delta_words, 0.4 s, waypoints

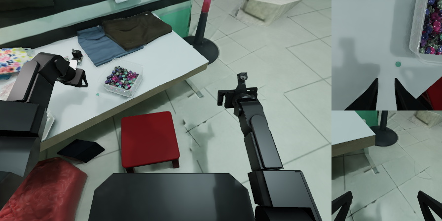R 288 509 392, 7 52 85, 99 -14 0, 99. L -363 506 428, 8 96 27, 97 -1 -24, 26. Base. Camera 588, 0 86 50, 100 0 0

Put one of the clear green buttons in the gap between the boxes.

R right 0 tipaway 0 close 1 L right 21 down 16 near 6 tipaway 3 cw 15 tipright 1 open 2 B500500500
